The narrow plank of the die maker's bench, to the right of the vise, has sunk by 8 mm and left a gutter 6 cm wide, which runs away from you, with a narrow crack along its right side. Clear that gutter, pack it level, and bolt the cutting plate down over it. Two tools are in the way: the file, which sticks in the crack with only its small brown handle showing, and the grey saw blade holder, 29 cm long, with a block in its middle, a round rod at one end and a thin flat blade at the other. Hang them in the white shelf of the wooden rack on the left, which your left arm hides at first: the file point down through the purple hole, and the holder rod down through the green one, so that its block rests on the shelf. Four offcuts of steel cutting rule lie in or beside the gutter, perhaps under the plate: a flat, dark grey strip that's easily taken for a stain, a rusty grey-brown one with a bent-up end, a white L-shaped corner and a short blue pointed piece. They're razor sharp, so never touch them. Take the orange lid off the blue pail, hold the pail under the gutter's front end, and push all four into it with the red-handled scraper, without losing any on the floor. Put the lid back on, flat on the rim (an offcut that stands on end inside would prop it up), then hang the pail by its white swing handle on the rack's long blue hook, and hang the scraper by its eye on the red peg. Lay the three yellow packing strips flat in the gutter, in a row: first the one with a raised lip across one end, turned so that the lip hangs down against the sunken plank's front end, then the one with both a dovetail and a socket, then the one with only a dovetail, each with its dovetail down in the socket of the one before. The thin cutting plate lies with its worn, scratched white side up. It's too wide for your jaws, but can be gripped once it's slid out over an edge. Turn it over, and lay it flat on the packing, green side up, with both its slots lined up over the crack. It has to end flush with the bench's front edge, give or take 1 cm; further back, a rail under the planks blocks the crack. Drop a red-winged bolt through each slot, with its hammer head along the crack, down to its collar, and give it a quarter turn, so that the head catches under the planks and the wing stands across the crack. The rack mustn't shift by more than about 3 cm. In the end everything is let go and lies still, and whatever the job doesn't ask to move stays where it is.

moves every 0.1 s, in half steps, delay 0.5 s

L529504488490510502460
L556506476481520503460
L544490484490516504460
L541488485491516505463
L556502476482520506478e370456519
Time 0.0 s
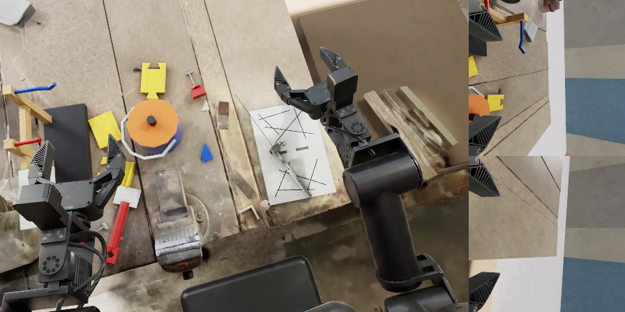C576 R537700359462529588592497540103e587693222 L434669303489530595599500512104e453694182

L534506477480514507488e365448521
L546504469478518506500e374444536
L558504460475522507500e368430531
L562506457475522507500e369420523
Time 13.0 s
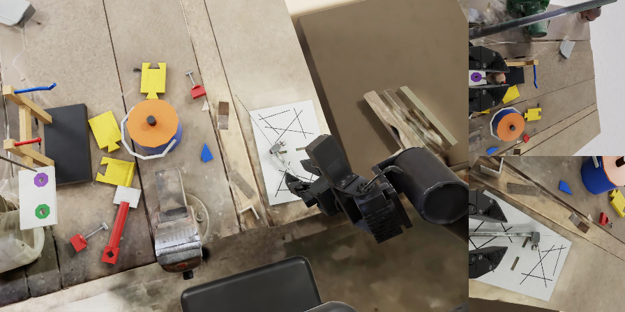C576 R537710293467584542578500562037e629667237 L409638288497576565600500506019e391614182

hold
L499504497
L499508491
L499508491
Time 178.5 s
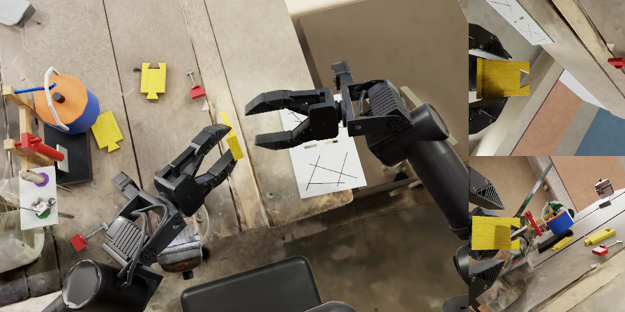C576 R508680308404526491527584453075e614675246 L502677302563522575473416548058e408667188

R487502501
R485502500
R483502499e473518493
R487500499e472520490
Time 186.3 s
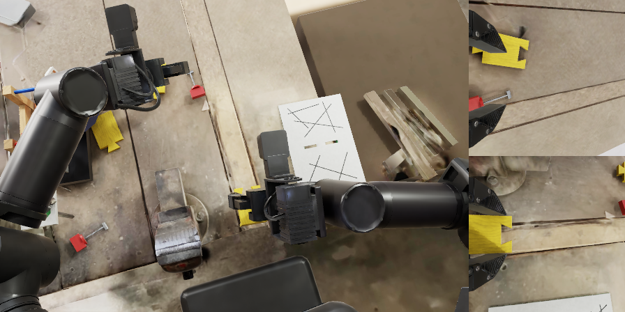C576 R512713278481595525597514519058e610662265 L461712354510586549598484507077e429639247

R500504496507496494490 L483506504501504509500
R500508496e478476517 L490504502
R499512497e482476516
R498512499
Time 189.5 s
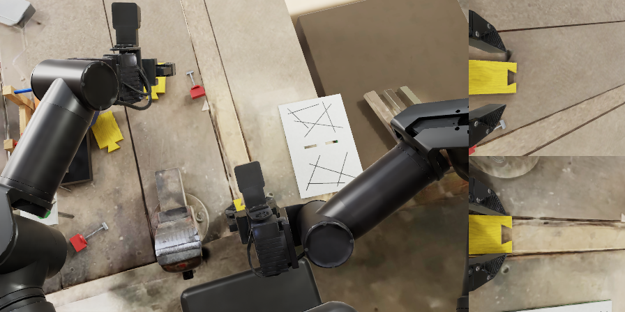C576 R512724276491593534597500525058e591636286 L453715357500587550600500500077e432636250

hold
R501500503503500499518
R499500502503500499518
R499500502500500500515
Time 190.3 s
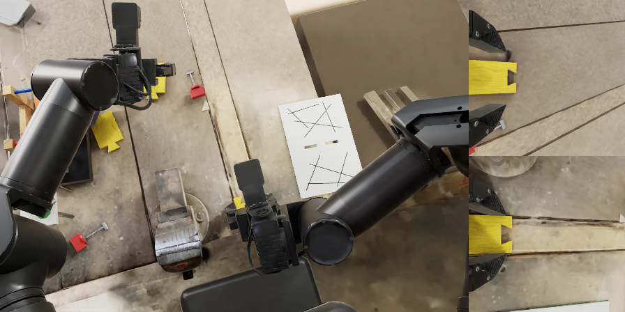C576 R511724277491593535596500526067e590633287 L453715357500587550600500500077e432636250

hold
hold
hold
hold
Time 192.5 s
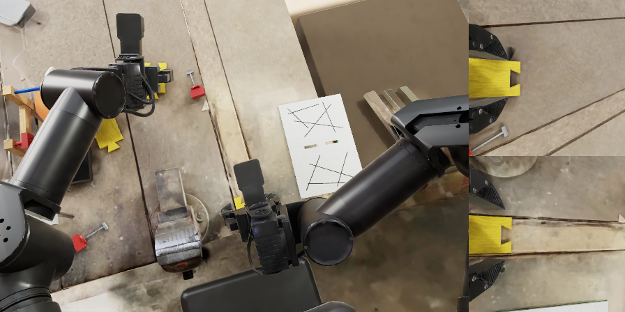C576 R511724277491593535596500526074e590633287 L453722356500586551600500500057e434639250

hold
hold
hold
hold
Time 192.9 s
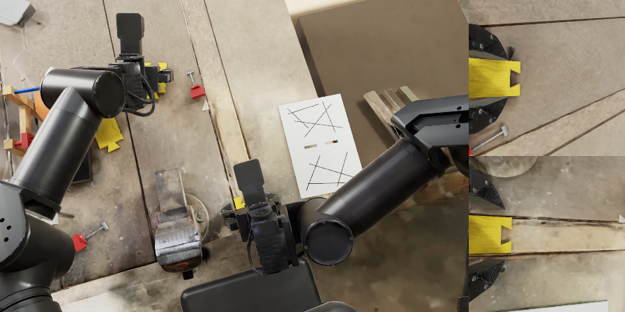C576 R511724277491593535596500526074e590633287 L453722356500586550600500500057e434639250

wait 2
R502476501500500500467 L501480498
R503450503502498501467 L502458496
R508456512508492501474 L509450493
R517474516513486501490e514456502 L517454492503498499490
R529486514515484500500e520454500 L531466472503496499490
R533484520519482501500 L544472458503494499490
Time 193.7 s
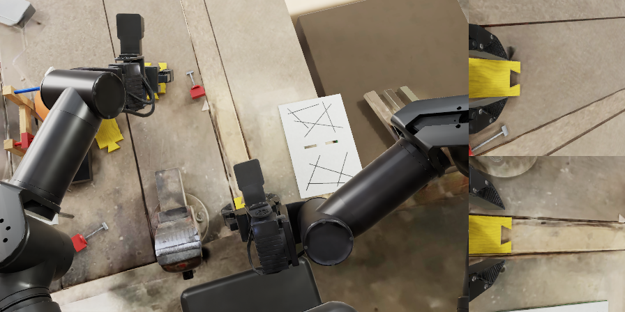C576 R512723277491593535596500526070e590633287 L453722356500587550600500500057e433639249

R535488519517482501500 L551478450503496497490
R524494510509490499500 L533486468
R522494509509490499500 L532488466501498498490
R524488515515484500500e528472490 L539482458503494499490e490536478
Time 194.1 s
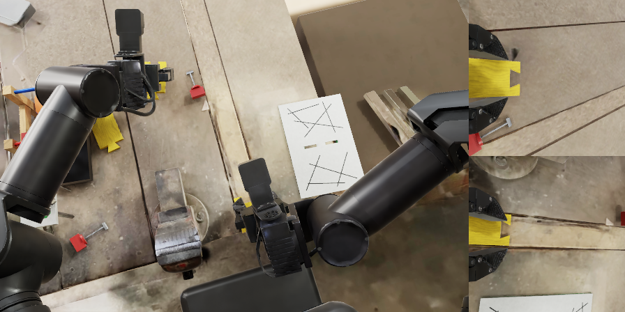C576 R515716279487590541594498534041e595626287 L456714352498586550600501503057e429639247

R534488517515482500500e539468486 L556482450503496497490e493542475
R525492513511488500500 L540494463
R527492514512490498500 L537496464501496498490
R527490514515484500500 L540490456502492501490
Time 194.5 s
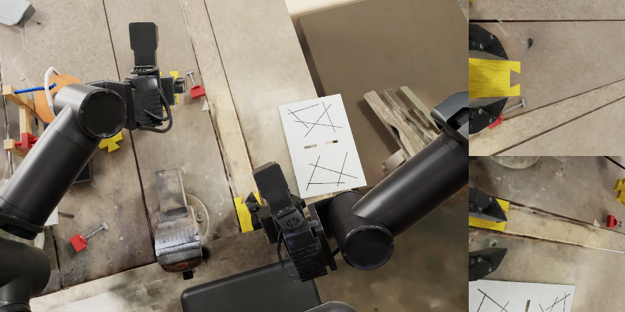C576 R520713282481585548590495544041e601621285 L463711344496586551600501506057e424643242

R534488517515482500500 L558492446503496499490
R526494511509490499500 L540496463
R524492515511490500500 L537498464502498496490
R526488515515484500500 L540496456503494499490
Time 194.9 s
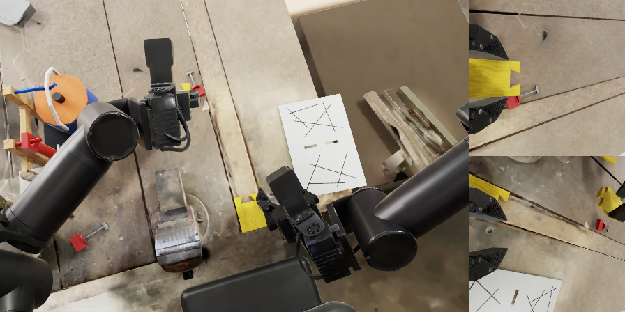C576 R524711285476581554585491552041e607617282 L470709336495585552600501509057e422649239

R536488517516484498500 L556500445503496499490
R523492512509490499500e555502456 L542502463
R524492515511490500500e564510442 L542506461501498498490
R525486517514486502500 L543504455502494501490e509510499
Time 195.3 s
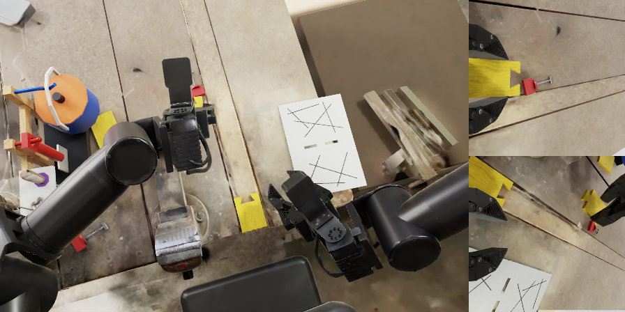C576 R529709288468574559578486561041e617614276 L478708326492585553599501514057e423654236

R535488519514486502500 L559510442503496499490e514512502
R524490515511490500500e566530411 L540506463
R525488517511492500500e576572371 L539508464501500498490
R517486520518492499500 L544512458503496499490
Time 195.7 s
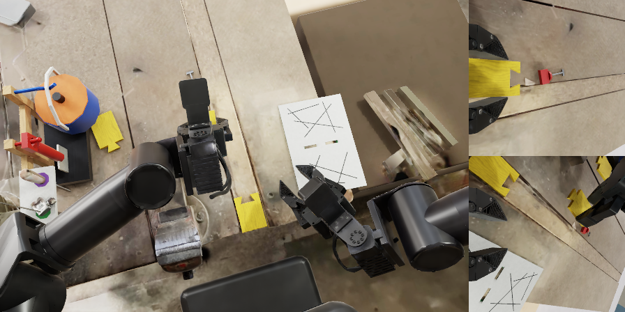C576 R534707290463569561572480567041e627613269 L485709318490584553599501517057e424658234

R516488524513504499500e509508478 L534506471e501444539
R502498505e490476528 L511494494e500460526
R502500505 L498486510
L500492504
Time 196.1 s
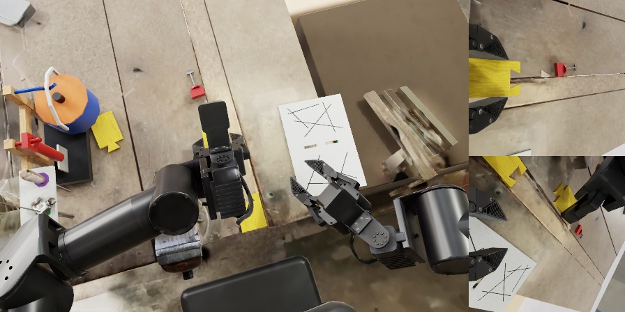C576 R539706292455564563563473573041e640617253 L494711309489583554598500521057e426660234

L501496503
L501496503
L501496503
L501496503
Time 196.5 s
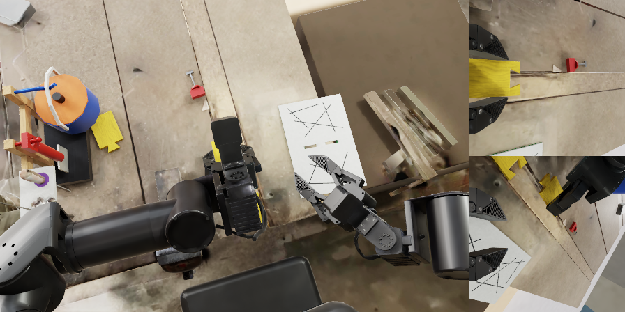C576 R541704295455560566563468571041e645624243 L498712304488583555598500522057e426654238

L501496503
hold
hold
hold
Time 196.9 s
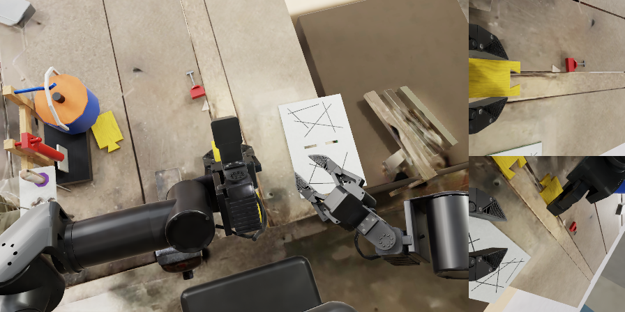C576 R541704295455560566563468571041e645623244 L498712304488583555598500522057e426654239

hold
L519506482500498500490
L532512466502494501490
L537514464e533442551
L526506474502502505490
L520500483
L514502488502500501490e522468525
L507504494e518472519
L506504496
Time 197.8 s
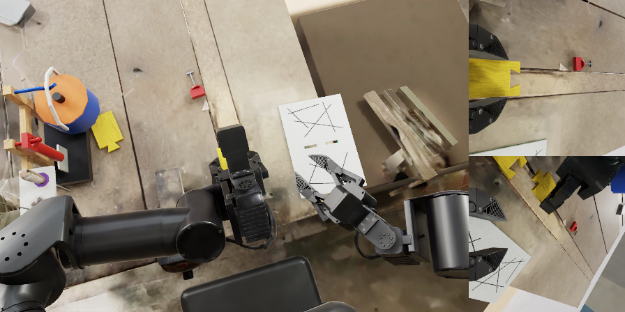C576 R541704295455560566563468571041e645623244 L503715299487583554597499525057e429649243

L504508495
L502512494
L502516494e515486511
L502518494e518482514
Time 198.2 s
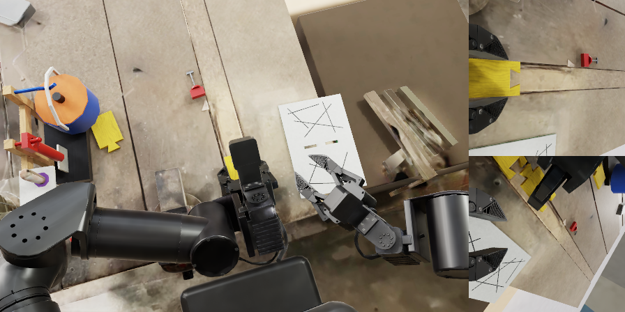C576 R541704295455560566563468571041e645623244 L506715296486582555597500526057e434643249

L501512498
L501508498
L500504500
Le507492505
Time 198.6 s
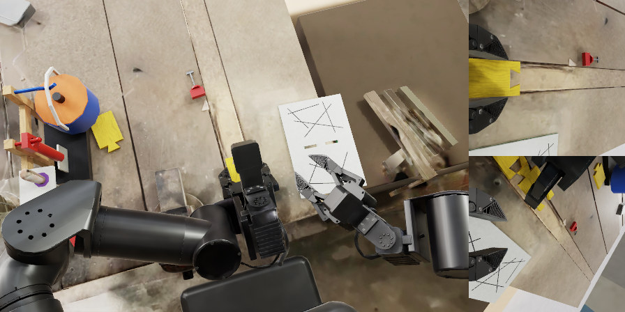C576 R541704295455560566563468571041e645623244 L507718295486583555597499526057e435642250

Le507492505
hold
hold
hold
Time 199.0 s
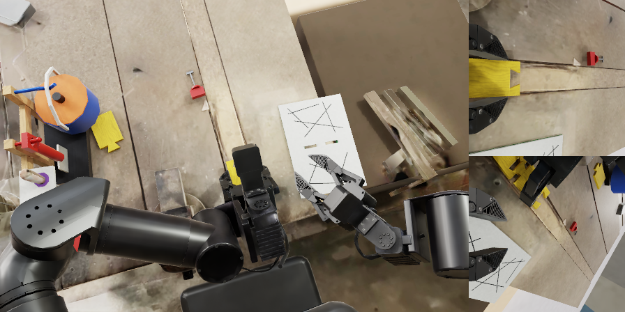C576 R541704295455560566563468571041e645623244 L507719294486582555597500525057e437640251

hold
L500504496501500503490
L498508490
L498508490501500503490
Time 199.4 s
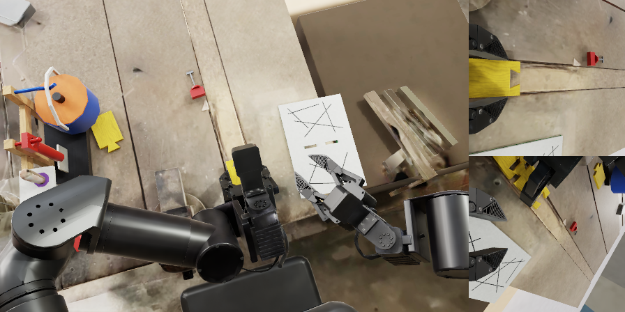C576 R541704295455560566563468571041e645623244 L507719295486582555597500525057e438639252

L498504495e512490507
Le510488507
L501500503
L500504500
L500506500
L500508500e510490507
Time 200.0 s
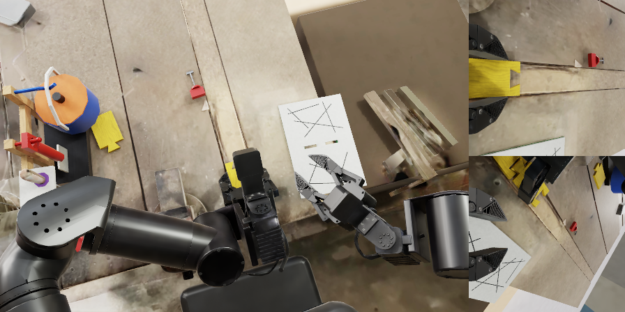C576 R541704295455560566563468571041e645623244 L506720293484581556597501526057e438639252

L499510502e514490508
L498508504
L498506504
L499504502
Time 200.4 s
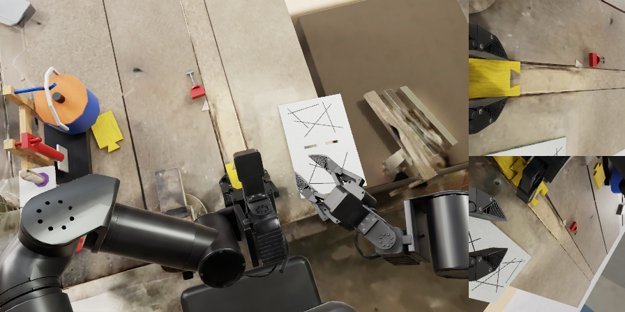C576 R541704295455560566563468571041e645623244 L506721293484581556597501525057e440638253

hold
hold
L497502503
L493500506
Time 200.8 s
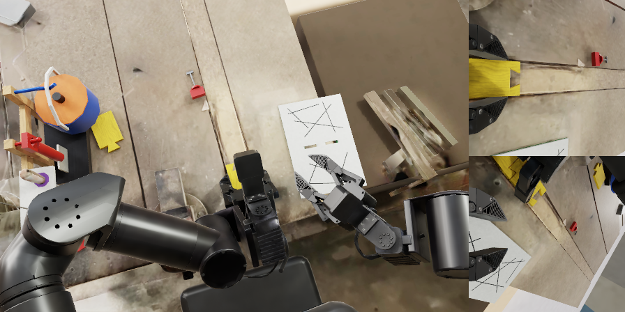C576 R541704295455560566563468571041e645623244 L506723293484581556597501525057e441637253

L494500504
L495500502
L497500501
hold
L497500501499498502518
L497500501499498502518
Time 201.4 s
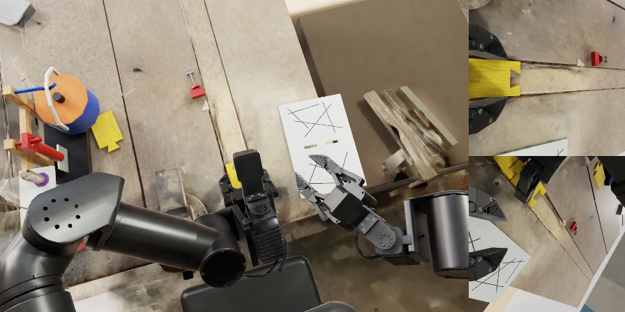C576 R541704295455560566563468571041e645623244 L506723294485581556597501525057e441637253

L497500501500500500515
L500500500501500498507
L499498502
hold
hold
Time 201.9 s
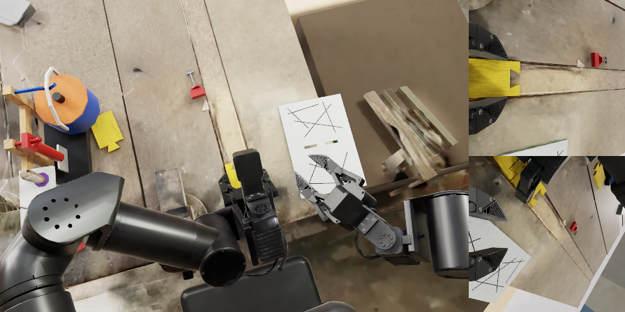C576 R541704295455560566563468571041e645623244 L506723294483581556597502526067e441637253

hold
hold
hold
hold
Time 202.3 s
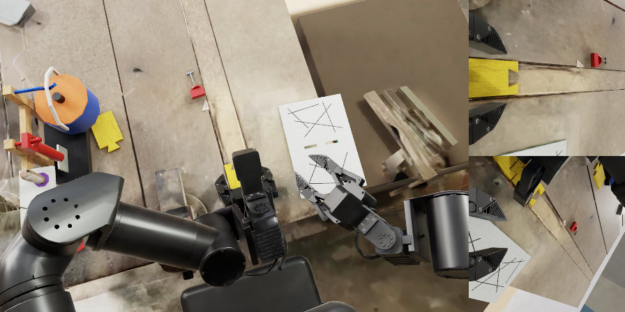C576 R541704295455560566563468571041e645623244 L506723294484581556597501526073e440637253

hold
R503498529501496498500 L499484502500500500474
R506496559503492499500 L498468504500500500474
R510488580506492500500 L499458508502500501480
R508490553504496500500 L498472506502500501492
R509490551504496500500 L493476517
R507494561503492499500 L486474527500498500500e496460505
R510492578505492498500e491482522 L484466539e496452505
R507496546503494497500e496498509 L488474528
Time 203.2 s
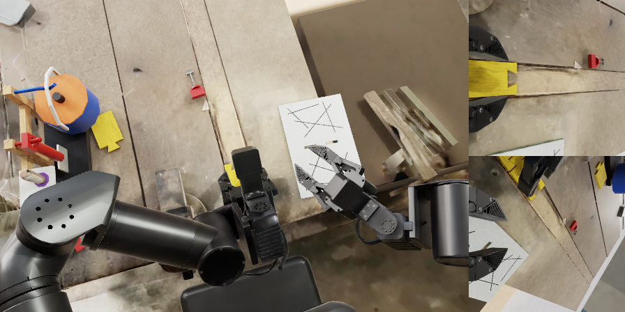C576 R542704303453560564559467574041e645622244 L505718294483581556596502526050e440634254

R507498544501494498500 L475478528504496502500
R506498557501492498500 L461478536
R513494577503492497500 L451472544503494499500
R507500544503494497500e492500514 L466478529503494499500e485466494
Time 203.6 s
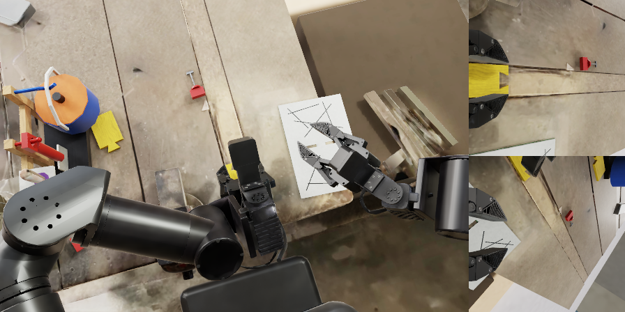C576 R543702316450558564555465576041e644619246 L504714298483582555596502527048e438629254

R508498547503496497500e493504512 L460484522e483466493
R506500557500492500500 L445488522503498503500
R512496575503492497500 L428488526503494503500
R509500545503496497500 L454494517
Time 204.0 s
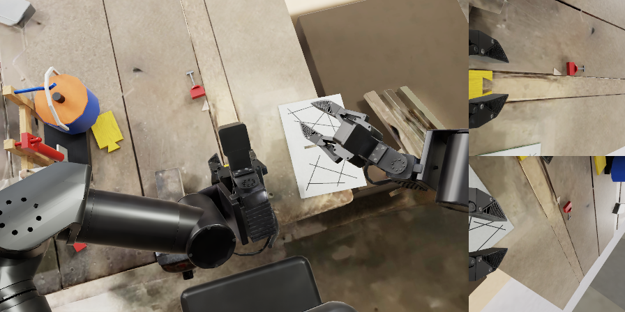C576 R544702327447558561551464578041e641616251 L497710304482581555596502529048e434623253

R507500544503494499500 L451496512500496500500
R506500559501490498500 L441500512500496500500
R511496576503492497500 L425498514502492501500
R507498546 L453498508
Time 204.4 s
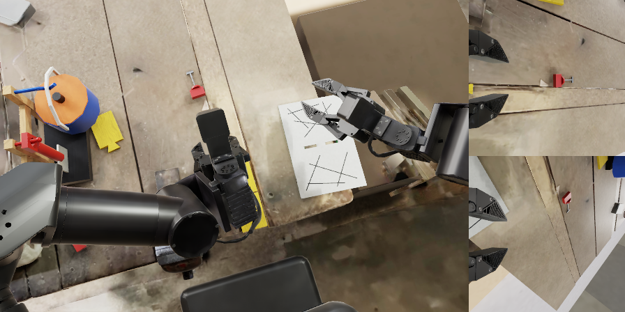C576 R545701336445558560547462580041e638615255 L489707308481581556595501531048e429619250

R505504513 L452500506
R501504498 L439504507502498501500e468486473
L421504508502494501500
L424506505502494501500
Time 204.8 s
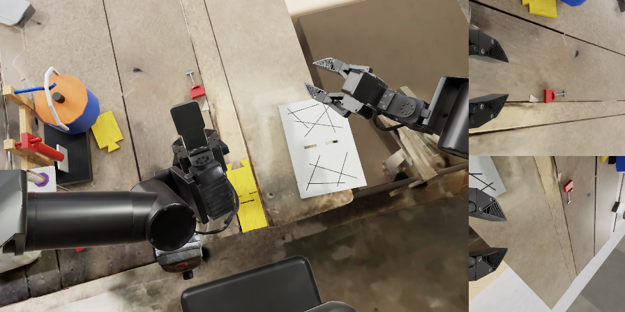C576 R546700350442557558541460582041e634612261 L477707311479580556594501534048e422616246

L421506501502494501500
L422510500499494502500
L423510498502492501500e461512458
L425510497502494501500e461518453
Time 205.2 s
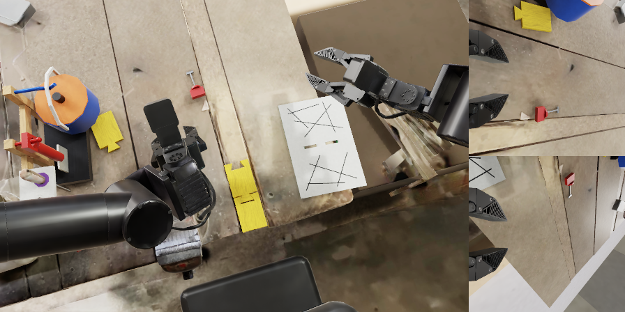C576 R547700352442557558541459582041e632612264 L468707312478580556593501536048e417615241

L430516490500494500500
L456508497
L464510493
L465508496500498500500
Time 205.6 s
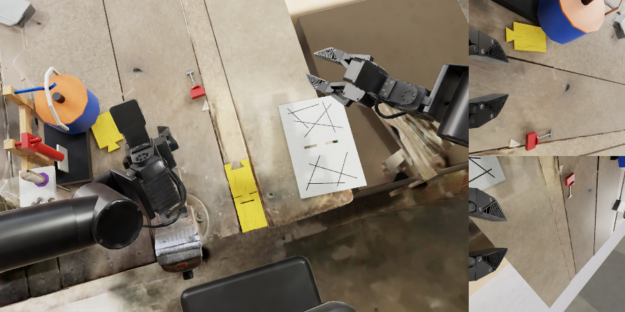C576 R547700352442557558541459582041e632612264 L451709313475579556592501539048e409614233

L461508494
L469506496
L476506496502498501500
L479504498
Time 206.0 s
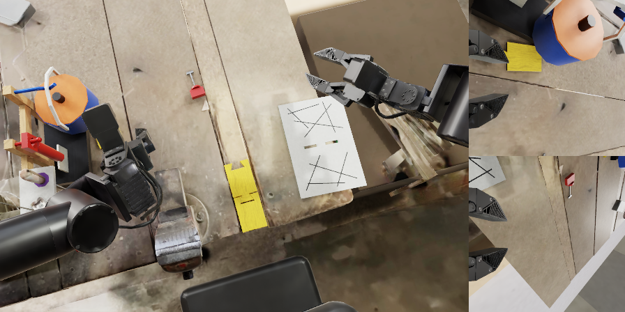C576 R547700352442557558541459582041e632612264 L442711311475579556591500541048e404616226

L482504497
L482506497499498502500
L484504497
L486504498e494510489
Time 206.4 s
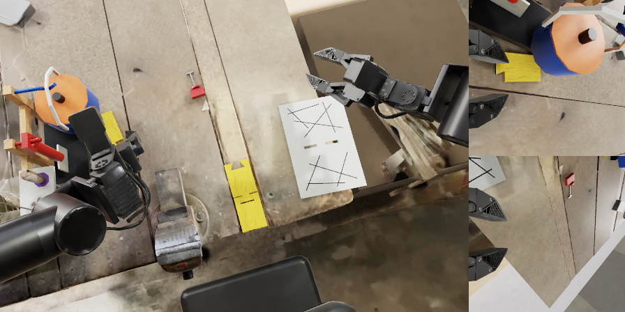C576 R547700352442557558541459582041e632612264 L436712311474579555590500543048e402616223

L490502498e494508489
L494502500
hold
hold
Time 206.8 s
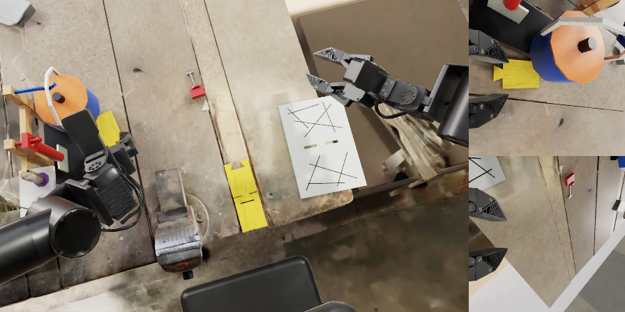C576 R547700352442557558541459582041e632612264 L433713310473579555590500544048e401617222

hold
hold
L499514502
L499524502
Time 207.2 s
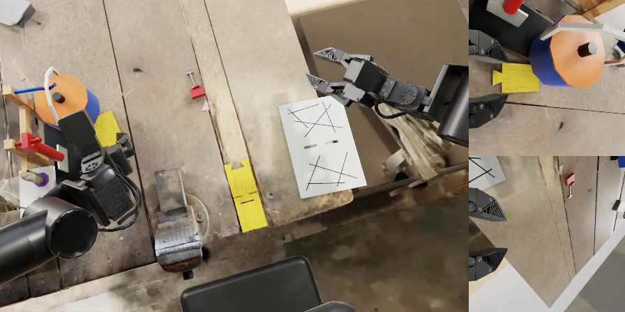C576 R547700352442557558541459582041e632612264 L432713310472579555590501544048e400618221

L501528498
L502526496
L499522497
L499520497
L499518497
L501518498
L501516498
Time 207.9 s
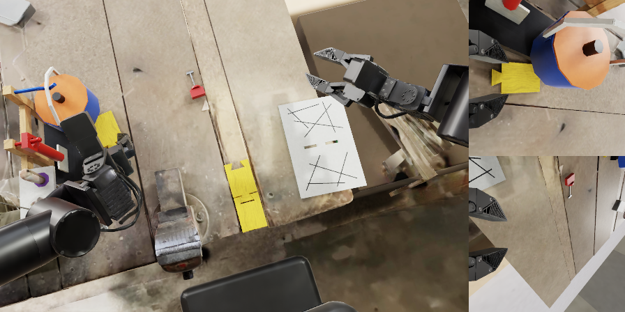C576 R547700352442557558541459582041e632612264 L431717310472579555590500544048e400619222

L501512498500502500460
L501506498500502500460
L499504497500500500462
L499502497500500500473
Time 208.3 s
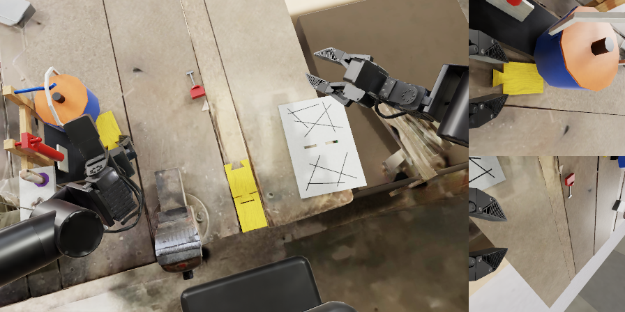C576 R547700352442557558541459582041e632612264 L431721310472579555590500544048e401621223

L499502497500500500473
L499502497498500499472
hold
hold
